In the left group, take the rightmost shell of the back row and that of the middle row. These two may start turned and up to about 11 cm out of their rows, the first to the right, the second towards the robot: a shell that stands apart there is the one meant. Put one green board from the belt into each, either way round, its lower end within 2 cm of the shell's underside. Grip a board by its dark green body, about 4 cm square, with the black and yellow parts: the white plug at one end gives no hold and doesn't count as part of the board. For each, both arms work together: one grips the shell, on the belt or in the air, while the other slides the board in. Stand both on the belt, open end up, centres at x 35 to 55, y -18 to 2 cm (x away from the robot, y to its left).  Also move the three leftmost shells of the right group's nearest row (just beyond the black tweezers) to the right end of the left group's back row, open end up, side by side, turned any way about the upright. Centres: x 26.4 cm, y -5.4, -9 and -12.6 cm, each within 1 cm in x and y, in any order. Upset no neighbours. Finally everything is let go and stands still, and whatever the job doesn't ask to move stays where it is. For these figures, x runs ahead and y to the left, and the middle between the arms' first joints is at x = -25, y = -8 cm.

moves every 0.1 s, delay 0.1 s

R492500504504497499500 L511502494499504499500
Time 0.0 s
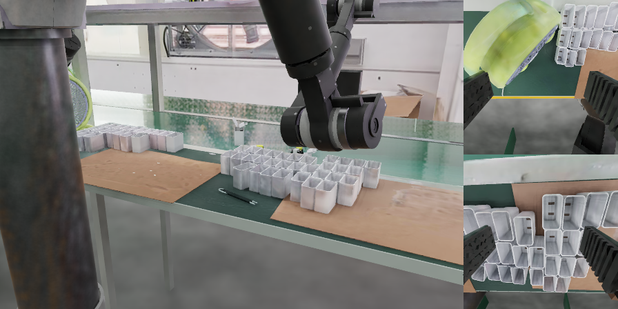C518 R559560476502600501588499452080e534541412 L361519560500600498589499455080e385511512

R483503506507494498500 L520502490500507497500
R471505513513491495500 L537507481499515494500e500514484
R460506519517488493500 L550512475498520492500e501518477
R459512525513487495500e558485455 L549523479498523492500
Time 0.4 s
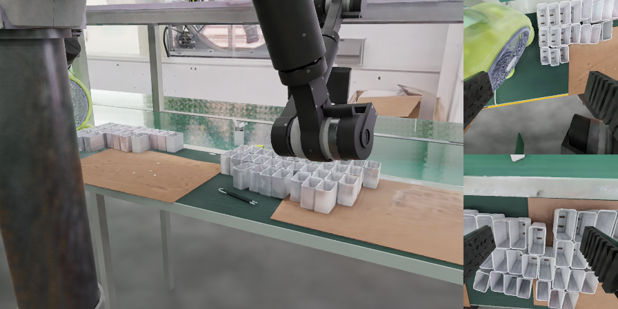C518 R550559483507598520591502459080e531544407 L374521554507600495579491439080e386514506

R473520522505485492500e519493484 L551530483499526490500
R469519534505488495500 L552535484499527488500e497520469
R467519539505489497500 L551538485500527488500e488525476
R467519541504490497493 L546540488501526489500
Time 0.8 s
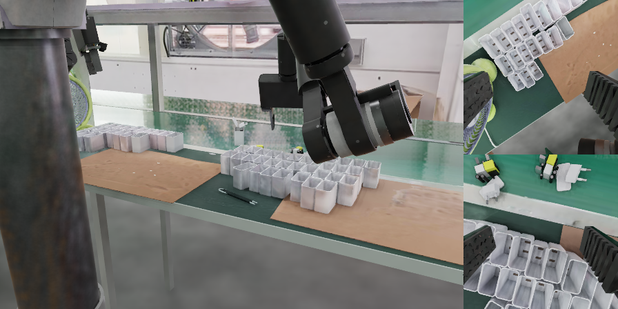C518 R537564498511593536597497477080e541542400 L397534546521597488545480413080e388521492

R467519541504490496493 L548539487502527487500
R466519540505489496495e487499517 L550538486503526486500e486520481
R467519539504489496500e487498517 L548538487504525487500
R476516529502492497500 L545537489505523488500
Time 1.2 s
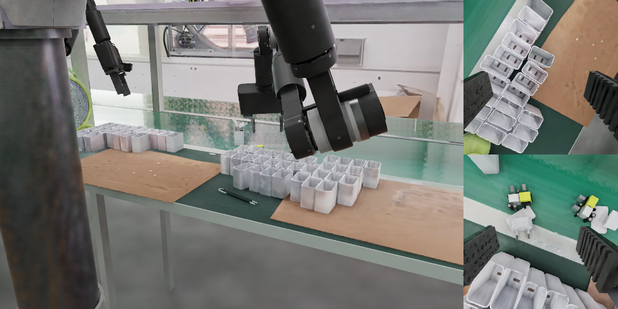C518 R526569514512589545599493489073e534543406 L417548541534592482507478403080e384529484

R481512519501495499500 L546533490504521487500
R490509507 L543526494504517489500e486511504
R495506499 L540521498504513492500e485511512
R498506497 L536521503505512493500
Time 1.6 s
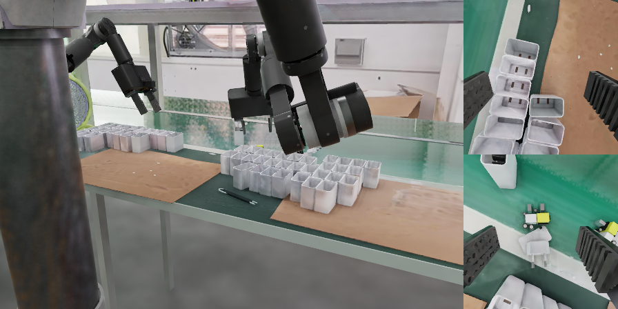C518 R520573524511587549599489497072e530542411 L440562536545586475468489406080e380533480

R498506498 L538518502505512492500
R498505497 L529513501503509494500
R498505497e507498498 L520508502502505496500e489505516
R499504498e507497499 L510503503502502498500e488507514
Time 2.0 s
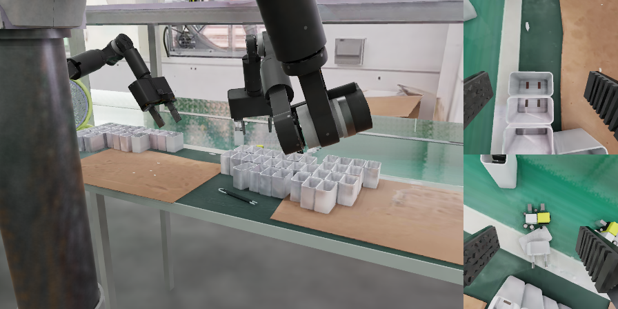C518 R519573524511587548599489497072e530542411 L454570535550582471453498412080e379533483

R501502499 L498503505
L499499504
L500499504
L500499504
L500499502
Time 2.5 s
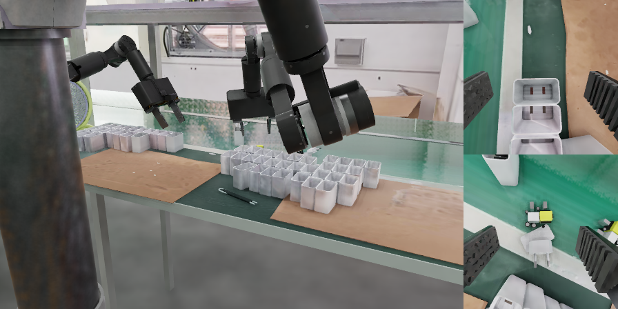C518 R519574524511587548599489498072e531541411 L455571536550582472451500413080e376535485

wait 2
R500503502499500500500 L501503500
R501507503497499501500 L503507500500499500500
R501513507494498503500 L505513499499498500500
R502518510492498503500 L506517498499498500500e486509506
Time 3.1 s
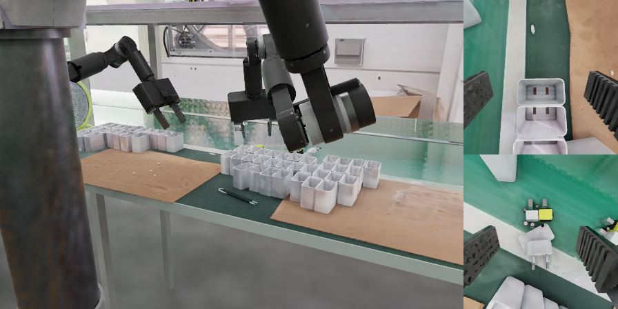C518 R519577525509589545600490499072e531540413 L457572537551582473453500412080e375535486

R502518510491498504500 L504518498e482511509
R501518510491498504500 L497520502
R502517508492499503500 L498514501
R501515506493499504500 L499510499
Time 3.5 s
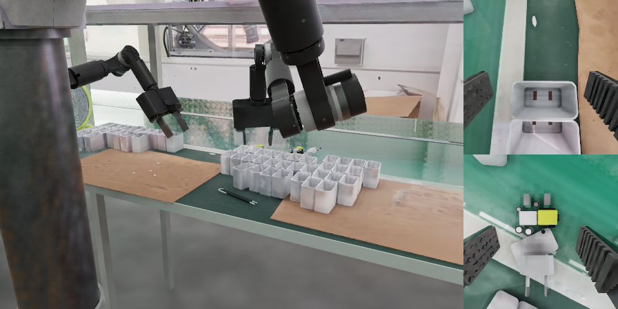C518 R520585528504594534600495503072e530537420 L458578536551582473454500411080e372538488

R500512504496499503500 L500506500e488506507
R500509502498499501500 L500503500e487506510
R500505501 L496503503
R500502501 L498501501
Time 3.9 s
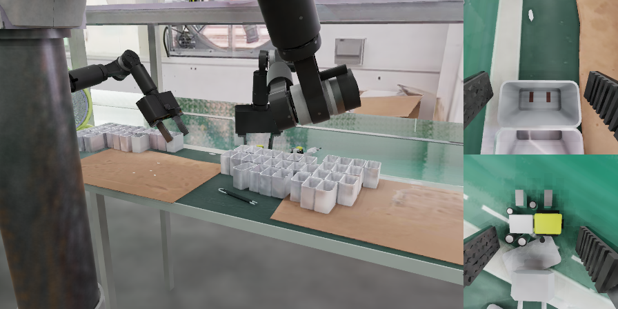C518 R521590529500596527600499504072e529535425 L458581535551582473454499411080e368540490

R499501500500500500460 L500500500500499500466
R499500500500500500460 L500500500500499500466e495502503
R500500500500500500473 L500500500500500500482e495502504
R500500500500500500487 L499501501501500500491
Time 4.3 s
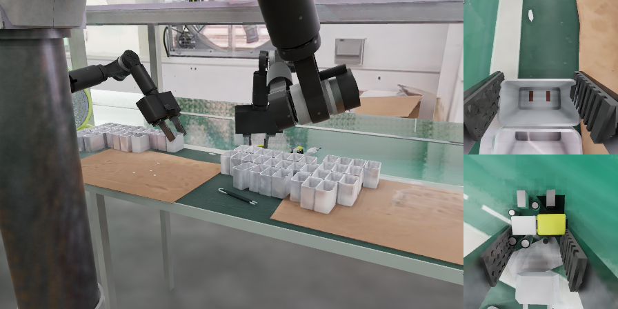C518 R520591529499596527600499505042e529535425 L458582535551581473454499411055e367540490

R500500500500500500487 L500500500500500500491
R500500500500500500487 L500500499500500500491
hold
hold
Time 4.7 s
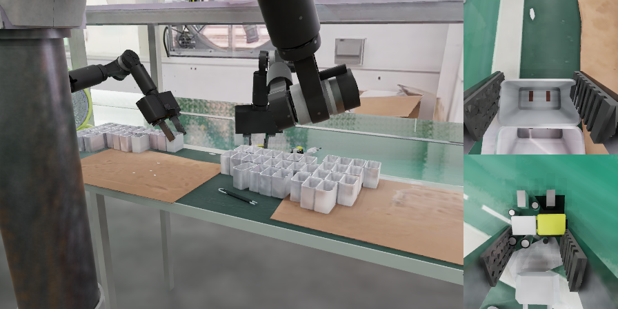C518 R520591529499596527600499505042e529535425 L458582536551582473455499411055e367540491

hold
hold
R500497500 L502498499
R500493500 L504497498
R498488499500503503490 L514496492
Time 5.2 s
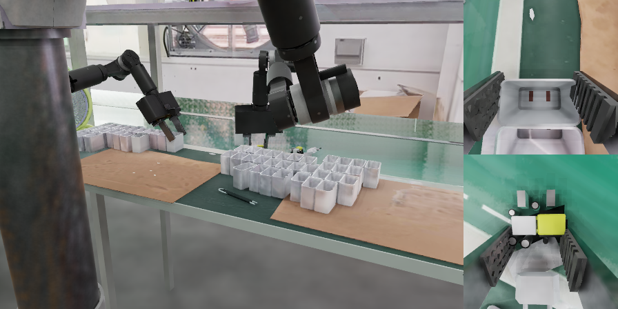C518 R520590529499596526600499505042e529535425 L458582536551582473454499411055e367540491

R496484499501507506490 L522496486500499500490e505498500
R493484499502516514490 L524498484e504499500
R489484499503523522490 L520502487500499500490
R488485498501524525490 L513503492
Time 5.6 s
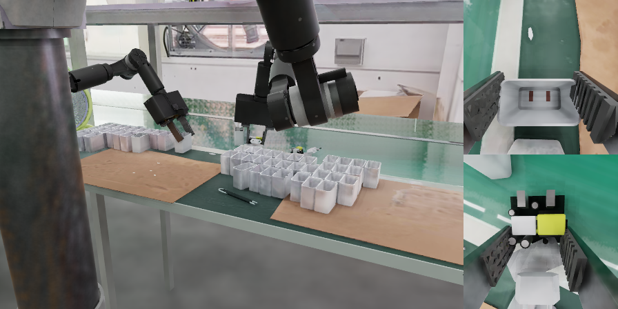C518 R518583529489595530598516487042e527536424 L466581531551582474456500410055e368539490

R487486497499525526490 L507503494
R484486497497525527490 L503502497500500500514e494502507
R481486496495524527490 L501501499500500500514e491503510
R480486496493523527490 L498503503501500500511
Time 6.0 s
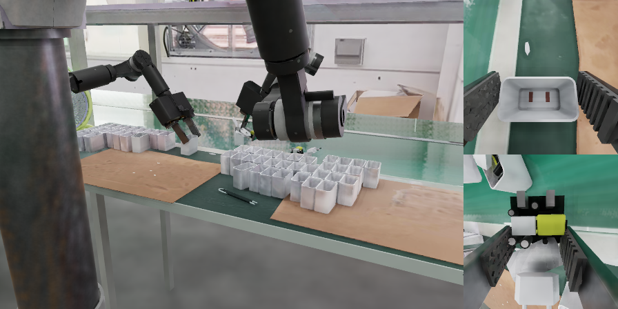C518 R512576528465586537572550452042e520541421 L470581528552581474456499410066e369539490

R479485496492521528490 L498502502500500498506
R479485496490520529490 L495504501496500492500
R480485496488519529490 L491507504493500487500e477513500
R480485496487518529490e469500509 L489511505493499487500e476513501
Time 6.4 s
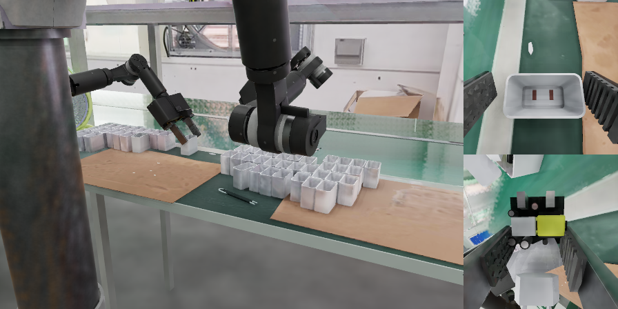C518 R503569526443571541526563427042e509543422 L469581529559575471456500410074e365541491

R479484496486517529490e469499509 L487512506494499489500
R478483497484515529490 L492508502496500494486
R479484497483512529490 L496504501499500498486
R479484497482511530490 L499501500500500499481
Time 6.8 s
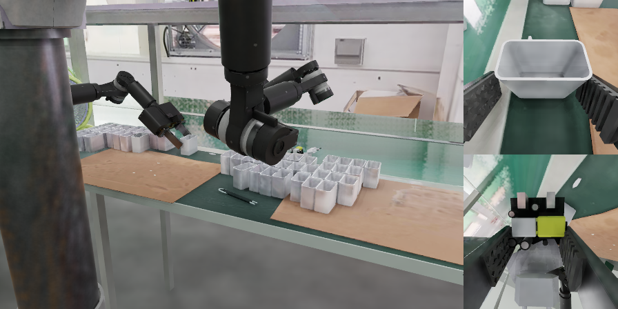C518 R494563524426552543481545413042e498543426 L465585531569565467457500410064e358545491

R479484497480510530490 L500500500500500500484
R479486499483507525490e488498503 L500496500500500500491
R478488501486504520490e492500500 L500492500500500500492e495501505
R477496504492501510490 L500484499500500500491e496501506
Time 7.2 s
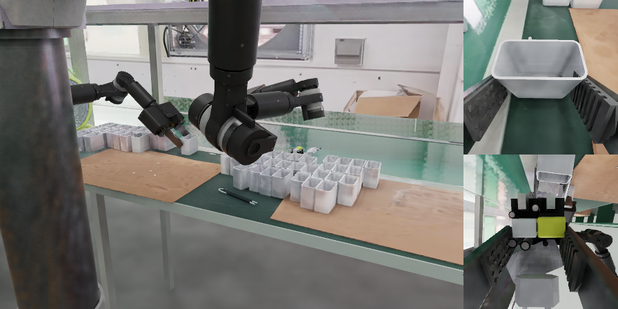C518 R487556524415531543458511410042e491541429 L465585531569564467456500410055e358545491

R476498510499500503490 L499477500
R475499511 L501478500
R474499510e497503494 L502482499
R480499508e503505491 L501490499
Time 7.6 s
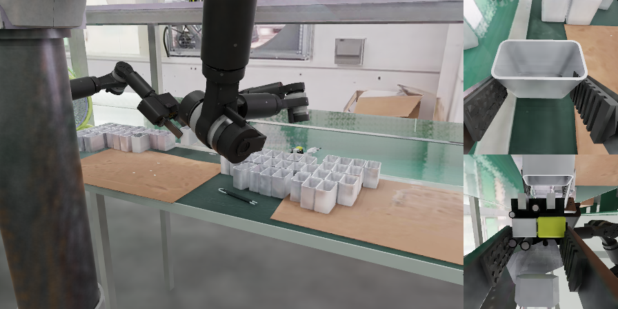C518 R475555528413526542456501410042e486540429 L465576530569564466457499410055e358545492

R487503503 L500497500
R494501502
R498499500 Le496501503
Le496501503
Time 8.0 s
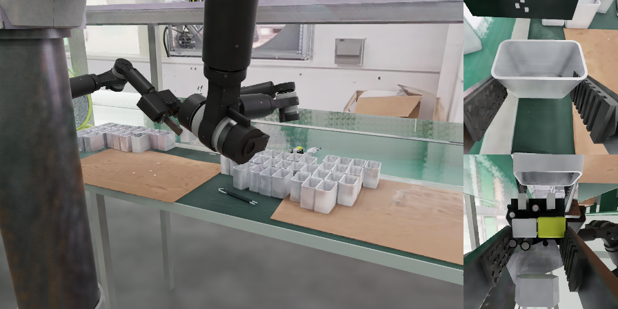C518 R471555529413526542457501410042e486541428 L465574530569564466456499410055e358545492

hold
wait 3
R498502500
R496502500
R492504499499499500490
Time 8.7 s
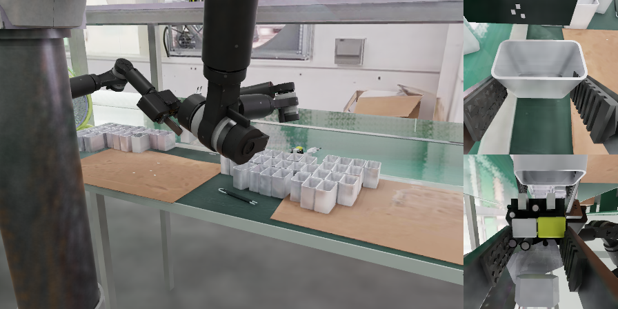C518 R471555529413526542457501410042e486541428 L465575530569564466456499410055e357545493

R489506499e509506490
R491507499e513508488
R494513496499498498490
R497512498
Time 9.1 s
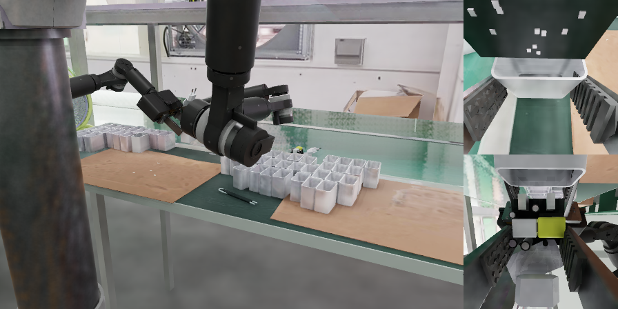C518 R466558529413526541458500409042e488543425 L465574530569564466456499410055e357545493

R499510500
R500511500e511504493
R501511500e513505492
R501512498
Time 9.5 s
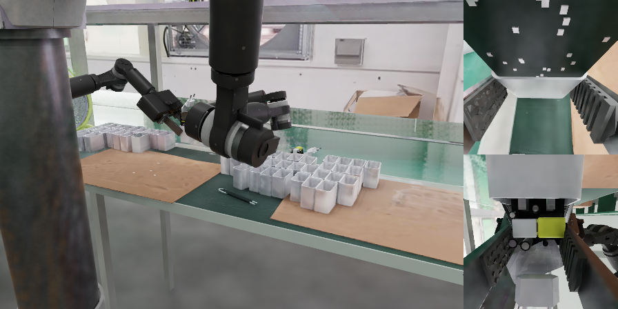C518 R465562529412527540458499409042e490544423 L465575530569564466456499410055e357545493

R501509499
R500505499
R500502500
R500501500500500500525e507502496
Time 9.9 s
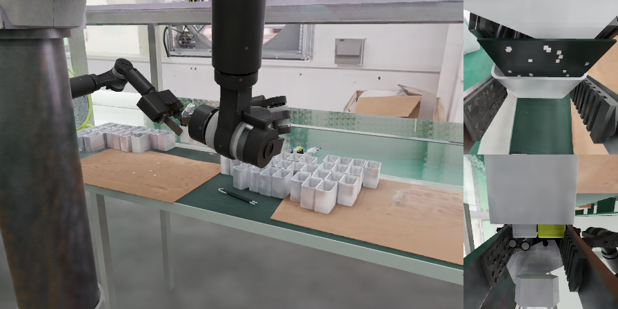C518 R465565529412527540458499409042e492545422 L465575530569564466456499410055e357545493

R501500500500500500525e507502496
R501502499500500500513
hold
hold
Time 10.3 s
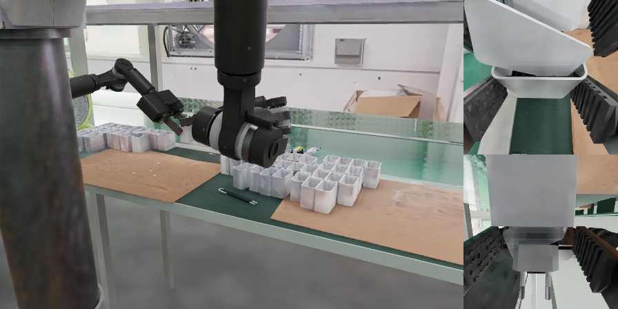C518 R466566529412527540458500409066e494545422 L465575530569564466456499410055e357545493

hold
hold
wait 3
R505499497500500499509
R511498495499500499509
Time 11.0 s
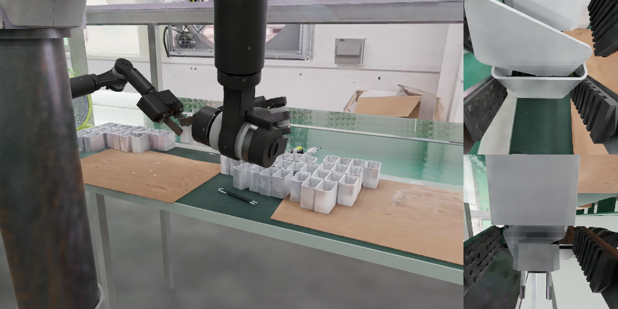C518 R466566529412526540458500409066e493545422 L465575530569564466456499410055e357545493

R523495491499500498505 L504502506500498500490
R533493486498500496500 L509503513500496500490
R542497490497501493500 L516505524500494500490
R547500495496501491500 L521507533500492500490
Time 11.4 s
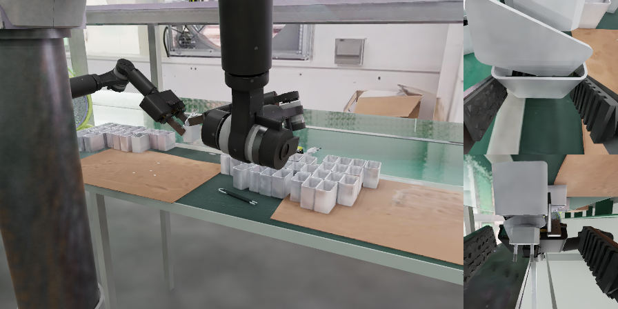C518 R473564524413530539459498409077e498546420 L467575533570564469459500409055e358544494

R551502499494501489500 L523507535500492500490
R554503502494502488500 L523507535500492500490
R555502503494502487500 L519509529499494500490
R554503503494501487500 L516510524499497500490
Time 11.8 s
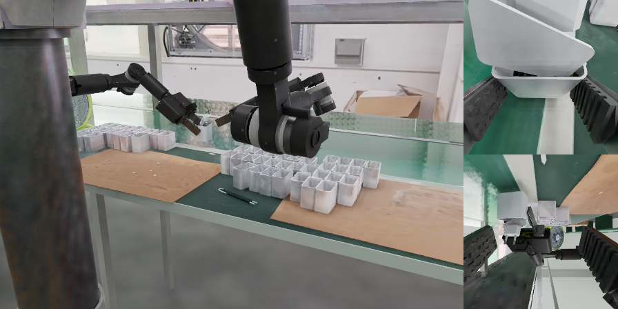C518 R497565523421548537457498410077e514543422 L477580549573564479472500404055e364537502

R554503503494501487495 L511510518
R554502503494502488495 L508510513
R554502503494502488500 L505508507
R554502502494502487500 L502504503
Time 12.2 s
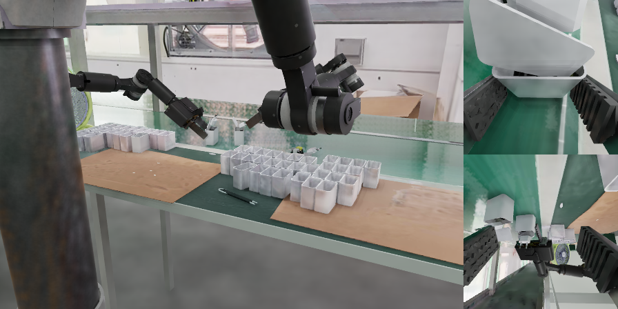C518 R519567524432565533454497411074e528535426 L481585556574565480474499403055e368532508

R553505501494502487500 L500503501500500500514
R551509499494502488500e521481509 L500502500500500500509
R549514496495502489500e517484506 L499501500500500500517
R546517495495502489500 L500500500500500500515
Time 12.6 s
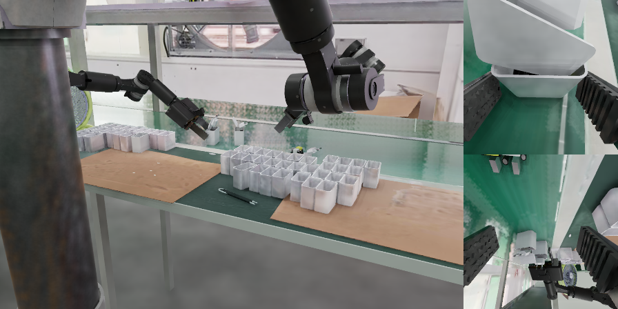C518 R538571523445579528451497413074e538528429 L482585556574564480474499403066e369531509

R534514495496501491500 L495495501
R523509496497501495500 L489490502e488508502
R511504498 L484486504e485510502
R503500500 L478486507
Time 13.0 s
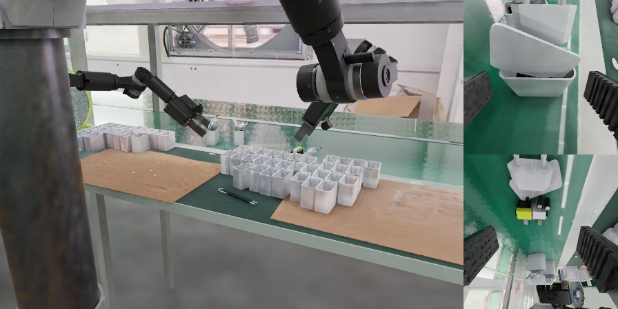C518 R553577522456586524449498414074e544524430 L481582556574563479474499403080e367532509

L483488506
L488492505
L494497502
hold
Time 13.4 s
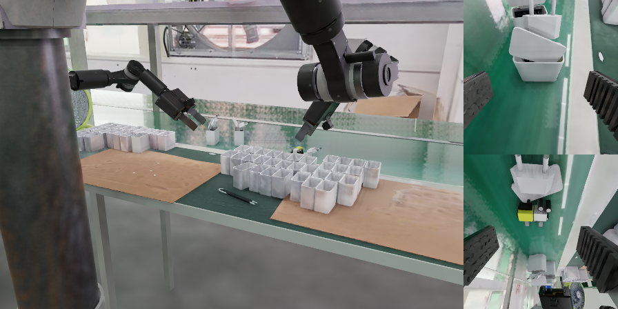C518 R554577521456587524449497414074e544523430 L474577558574564480473500404080e362535509

hold
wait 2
L494496499
L489492497
L479488493
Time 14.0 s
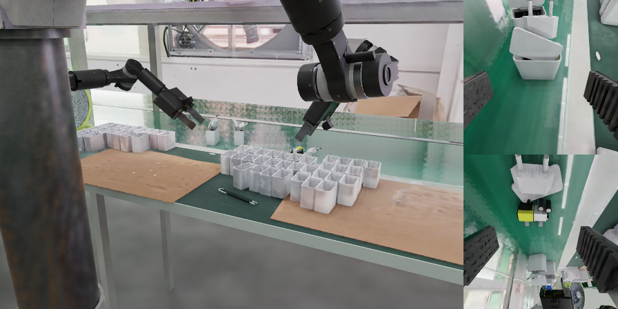C518 R554577521456587524449497414074e544523430 L472576558574564479474500404080e360536508

L471485489501500501500
L467489479502500503500
L466494469502500505500
L463498467502501507489
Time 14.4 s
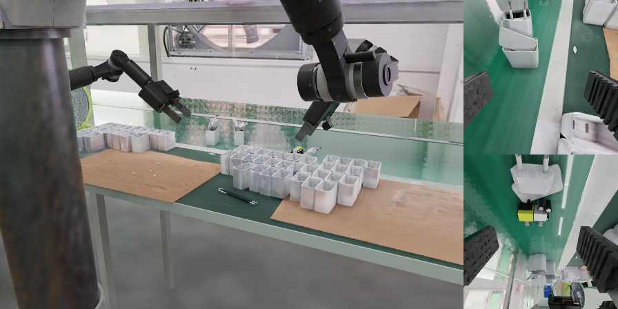C518 R554577521456587524449497414074e544523430 L460570551572566480474500403080e353543503

L460500468502501508489
L457501472503501509478e481515476
L455502474503501509481e481513478
L456500474502500508475
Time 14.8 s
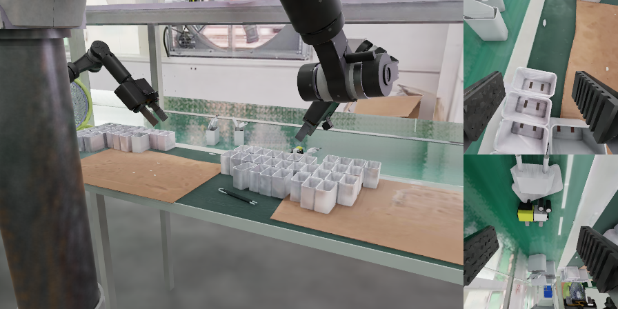C518 R554577521456587524449497414074e544523430 L442569539562576482472500404056e343549494

L454502475503501509480
L466502482502501507485
L477502488501500505490
L489501495
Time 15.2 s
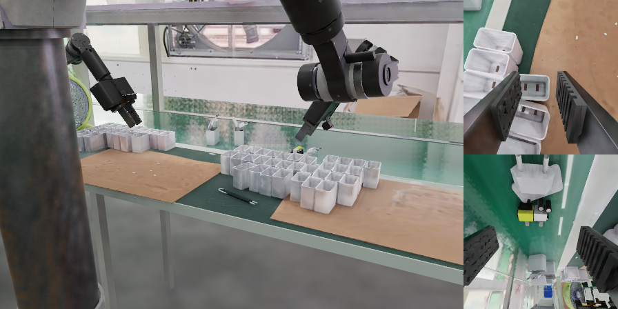C518 R554577521456587524449497414074e544523430 L427569530554582483471499404030e335553489

L498500499e501501495
Le503501495
hold
hold
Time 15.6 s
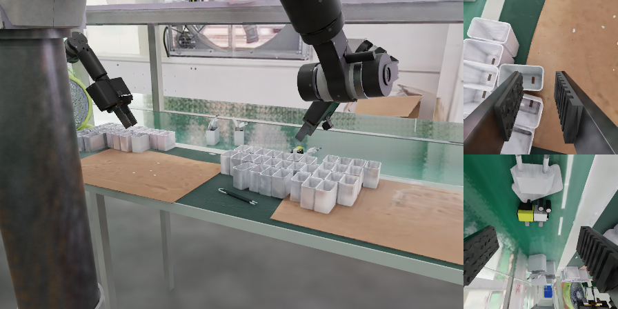C518 R554577521456587524449497414074e544523430 L424570529552584484472499404027e335553488

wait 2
R500504501499500497500 L503504498501501499500
R501509502498501495500 L507509496500503499500
R500516503496502491500 L507515495500504500500
R500520504494503488500 L508519495500504500500
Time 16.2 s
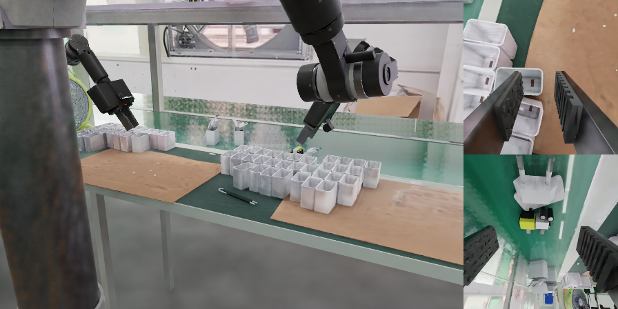C518 R556580522462590522447498415074e543523430 L425572528552584483469500405027e334554487

R497520504494502489500 L505517496
R496519503495501491500 L501514498
R496514502497501494500 L499509499
R497511501499501497500 L499504500
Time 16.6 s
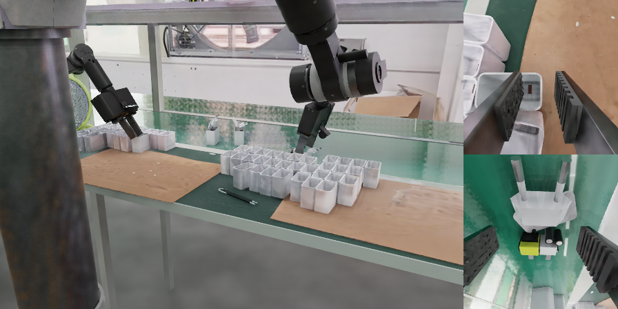C518 R556587523476596516445500417074e540524432 L427578527552584482467500406027e334554486

R498507500
R499503500
R500501500500500500460 L500501500500500501473
R499500500500500500460 L500501500500500500473
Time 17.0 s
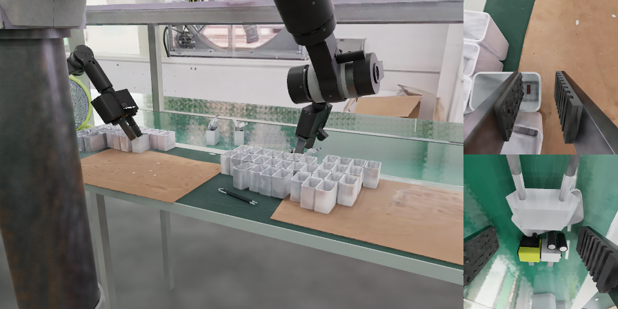C518 R555590524479597516444501417065e539524432 L427579527552584482467500406019e334554485

R499500500500500500472 L501500500500500500490
R500500500500500500487
R500501500500500500488
R500500500500500500488
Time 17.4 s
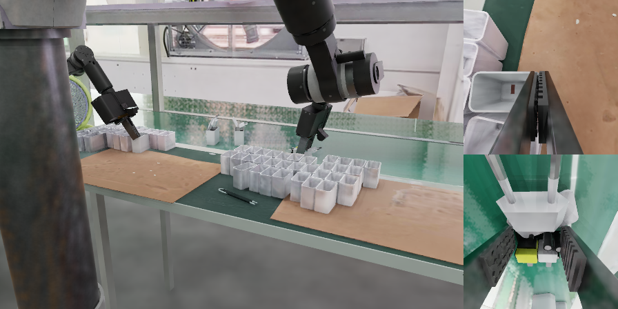C518 R555590524479597516444501417041e539524432 L427579527552584482466500406001e334554485

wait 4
R500497500 L501498498
R500494499 L503497496
R498488499502494500490 L512497488500501500499
R496485499503489500490 L520496481500503500499
R495485499508478501490 L527497476500505499500
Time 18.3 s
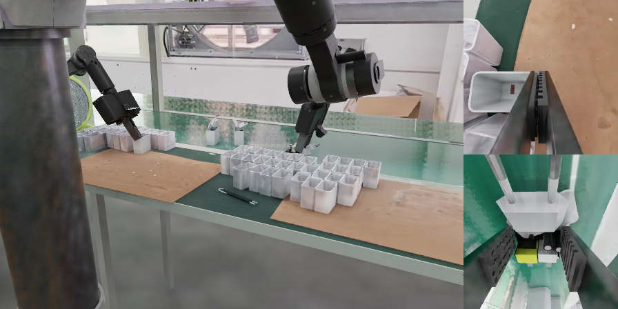C518 R554587524478596516447502415041e539524432 L429579525551584481466499406001e335554485

R492486499512466501490 L531498474500505499500
R493488497514464500490 L529499475500505500500
R492487498515465500490 L527500478500505500500
R486488497517466501490 L517502486e513498493
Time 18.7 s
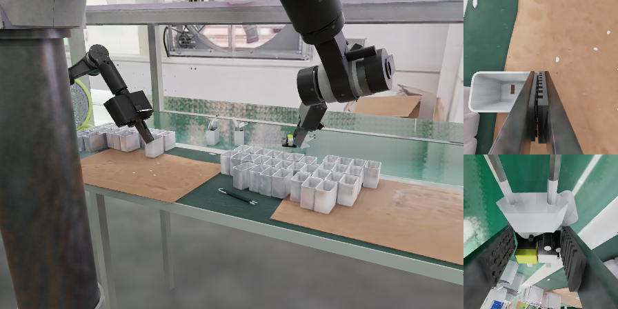C518 R549580523468592520497521402041e544525428 L441579513549584477458500409001e343553482

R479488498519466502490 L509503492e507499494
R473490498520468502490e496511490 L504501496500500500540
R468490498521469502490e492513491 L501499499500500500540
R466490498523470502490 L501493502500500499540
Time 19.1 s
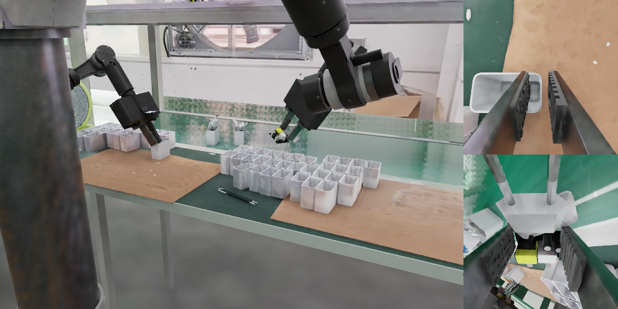C518 R539575523454585527545548425039e545527423 L445579511549584477457500410026e347552480

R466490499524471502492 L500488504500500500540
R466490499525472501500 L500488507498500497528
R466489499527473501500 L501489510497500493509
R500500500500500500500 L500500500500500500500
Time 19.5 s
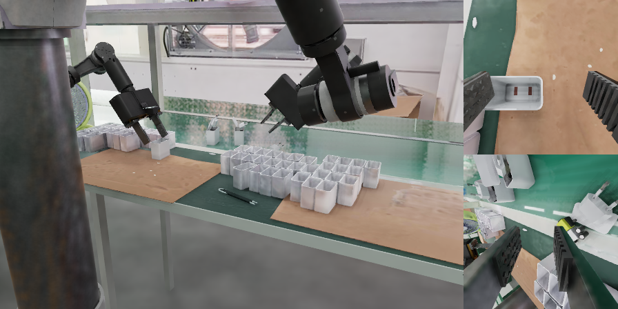C518 R526570523441574532567567468030e542532420 L445576511550583475457499410078e347552481

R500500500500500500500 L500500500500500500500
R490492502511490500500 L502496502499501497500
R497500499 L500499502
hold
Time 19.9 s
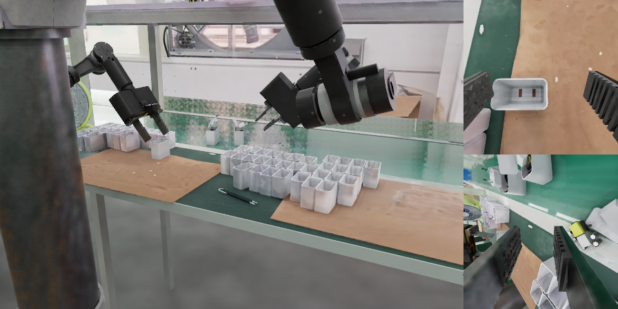C518 R522568523437570533569570485030e542533419 L446574512553580474456500410079e347552482

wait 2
R500502500495503500504
R501504499491505501500
R502507497483510501514
R503510496475515501512
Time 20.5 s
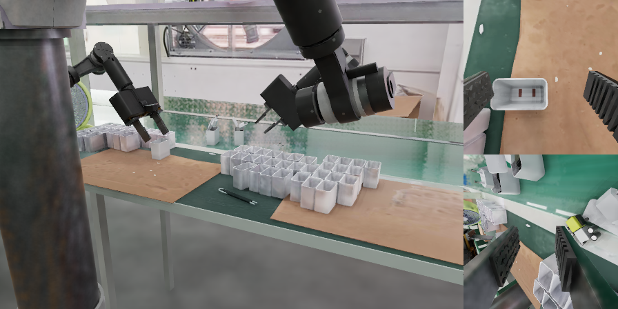C518 R523570522438573529567569471038e541532420 L446574512553581474456500410079e347552482

R503509498474516501516
R503509498474517500513
R503508498475518498515
R503508499476517497512
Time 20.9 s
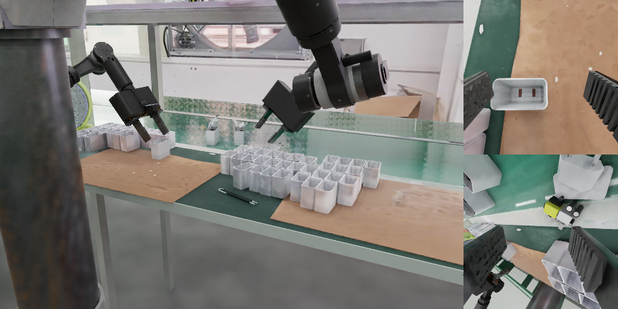C518 R524576520443581513553548430063e541526428 L446574512553581474456500410079e347552482

R501506500483512497508
R500502501490508498505
R500501500495504499500
hold
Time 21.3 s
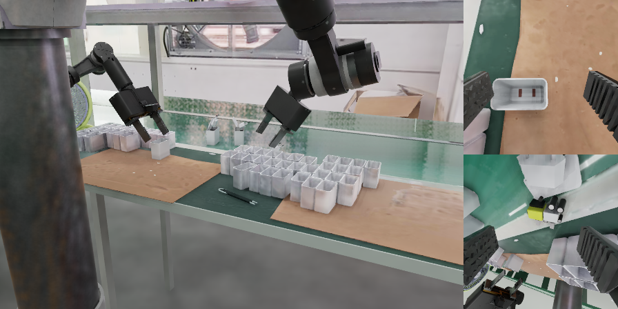C518 R525578519448585504540528413075e539522434 L446574512553581474456500410079e347552482

hold
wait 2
R501503501499500497500 L499500504498499496500
R501507502497499493500 L499500507497499493500
R502512504494499487500 L498503511495499489500
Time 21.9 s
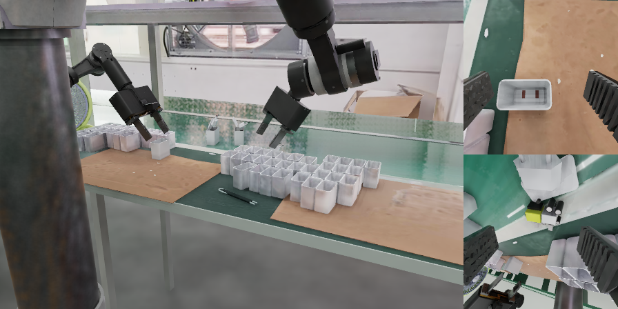C518 R526580519451587502541525412075e539521435 L446573513557578473457500410079e346552481

R503516505492499483500 L498503514493499485500
R499516505493498485495 L496511510494498491500
R496515505495499488495 L497517505497499496500
R495512503497499492500 L499518501
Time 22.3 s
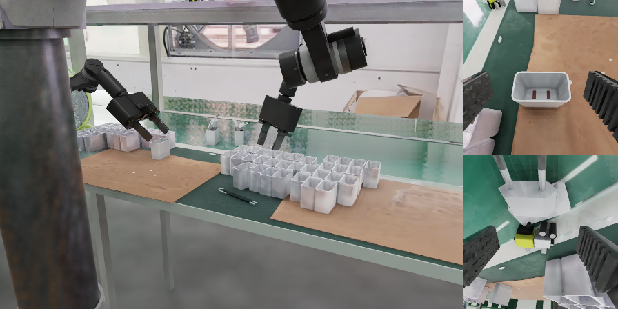C518 R527587521471595491545506411072e535517441 L446576518569565468458501409079e342554479

R496510502498499496500 L499519500
R498506501 L499515499
R498502500 L499512499
L500508500
